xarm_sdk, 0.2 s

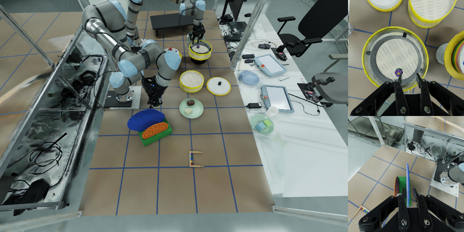R 285 -666 326, -46 -21 -86, -44 90 2, 30. L 637 130 191, 0 1 -100, -98 -21 0, 45. Camera 424 -1125 998, 0 49 -87, 100 -1 -1
right.set_servo_cartesian([285.3, -665.6, 325.6, 178.9, -30.1, -153.4])
right.set_gripper_position(289)
left.set_servo_cartesian([637.5, 129.7, 190.8, -179.9, 0.4, -77.9])
left.set_gripper_position(439)

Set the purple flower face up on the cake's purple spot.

right.set_servo_cartesian([285.5, -665.7, 325.5, 178.9, -30.1, -153.4])
right.set_gripper_position(285)
left.set_servo_cartesian([675.1, 144.5, 174.3, -180.0, 0.1, -74.4])
left.set_gripper_position(436)
